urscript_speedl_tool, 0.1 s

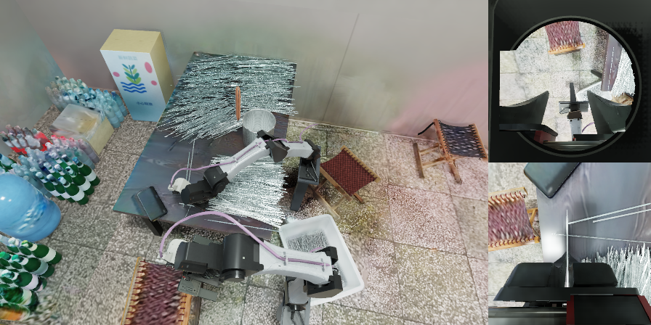R -203 1048 507, -59 79 15, 22 -3 98, 2. L -98 788 176, -47 87 12, 22 -2 98, 87. Camera 1594, 0 82 57, 100 0 0

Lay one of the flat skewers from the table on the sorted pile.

speedl(in_tool([-0.009, 0.001, 0.004, 0.01, 0.03, -0.02]), a=5) # right
rq_move(255) # right
speedl(in_tool([0.000, 0.000, 0.000, 0.00, 0.00, 0.00]), a=5) # left
rq_move(0) # left
